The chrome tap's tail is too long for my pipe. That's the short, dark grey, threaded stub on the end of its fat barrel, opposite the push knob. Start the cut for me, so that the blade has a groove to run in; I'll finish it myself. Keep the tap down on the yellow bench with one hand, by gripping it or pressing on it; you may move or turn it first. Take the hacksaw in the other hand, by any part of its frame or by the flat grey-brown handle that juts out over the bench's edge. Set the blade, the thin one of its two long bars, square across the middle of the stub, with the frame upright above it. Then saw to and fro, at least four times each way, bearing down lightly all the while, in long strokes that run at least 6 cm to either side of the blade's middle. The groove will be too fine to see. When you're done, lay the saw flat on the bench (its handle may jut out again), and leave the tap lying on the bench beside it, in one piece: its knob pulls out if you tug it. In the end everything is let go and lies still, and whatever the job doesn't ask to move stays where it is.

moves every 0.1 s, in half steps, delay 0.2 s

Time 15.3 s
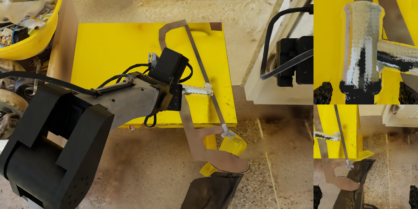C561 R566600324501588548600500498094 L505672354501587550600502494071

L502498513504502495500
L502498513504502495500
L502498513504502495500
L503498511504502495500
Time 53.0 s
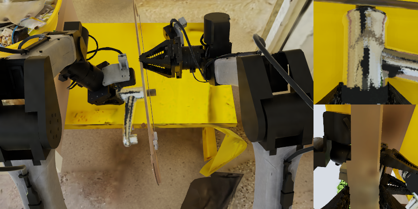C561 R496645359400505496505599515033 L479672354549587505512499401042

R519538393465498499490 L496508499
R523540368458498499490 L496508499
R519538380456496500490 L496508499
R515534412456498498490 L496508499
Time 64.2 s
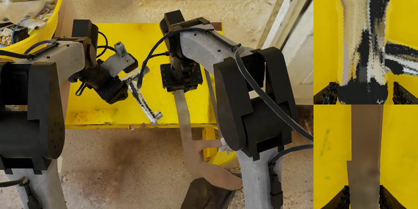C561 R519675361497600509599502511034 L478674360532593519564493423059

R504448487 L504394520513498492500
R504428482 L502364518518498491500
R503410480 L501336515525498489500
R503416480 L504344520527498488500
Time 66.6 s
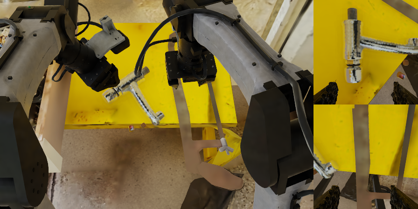C561 R522646348500600508600500509055 L476643352536590523564494423059

R503460480 L499508497
R503460480 L499508497
R501464484 L499508497
R503478486 L499508497
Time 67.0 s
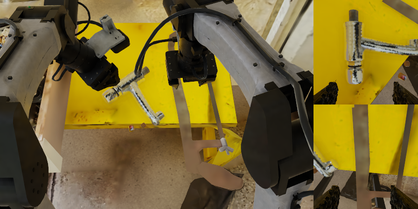C561 R522644347499600509600500509055 L476643352536590524564495423059

R501496490 L499508497
R503506492 L499508497
R499508497 L499508497
R498506499 L499508497
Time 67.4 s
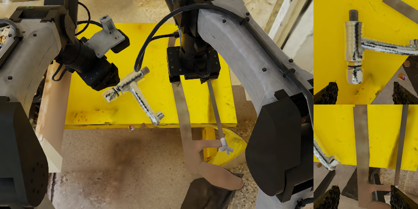C561 R523640346499600509600500508055 L476643352536590524564495423059

R497506501 L499508497
R499506502 L499508497
R499506502 L499508497
R499506502 L499506497
R499506502 L499506497
R499506502 L498504499
R499506502 L498504499
R499506502
R499506502
R499506502
R499506502
R499506502
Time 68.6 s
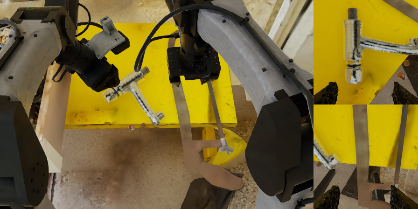C561 R523640345499600509600500508055 L476644352536591523564494423059

R497506501
R499506502
R499506502
R499504502
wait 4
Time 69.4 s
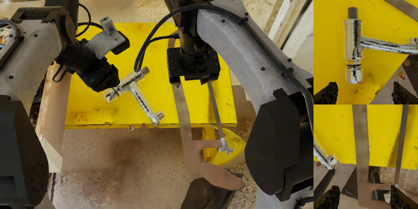C561 R523641345499600508600500508055 L476644352536591523564494423059

hold
hold
hold
hold
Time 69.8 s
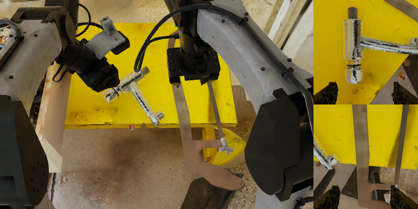C561 R523641345499600508600500508055 L476644352536591523564494423059

done
